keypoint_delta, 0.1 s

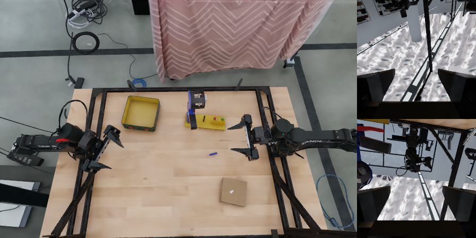R 219 822 304, -100 4 -7, 8 13 -99, 80. L -229 750 209, 82 -29 -48, 45 -17 87, 80. Camera 1019, 0 90 43, 100 0 0

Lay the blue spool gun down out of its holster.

R461490524499458485500533511
